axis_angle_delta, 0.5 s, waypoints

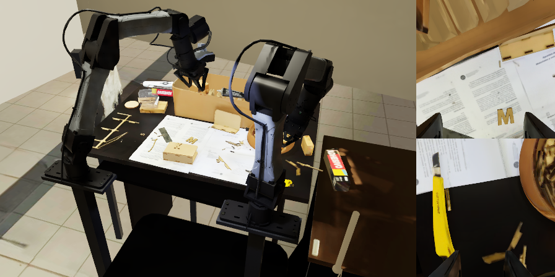R 235 -294 118, 7 28 -96, 99 -17 3, 31. L 394 43 170, 22 -18 -96, -40 -91 8, 59. Camera -636 -347 712, 78 26 -57, 32 -95 0

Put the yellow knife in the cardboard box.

right position: -4.7 -0.5 -1.5; rotation: 0.92 0.05 0.39 6.5; gripper: 3.9
left position: -6.1 -1.0 1.2; rotation: -0.27 0.07 0.96 4.2; gripper: 4.9
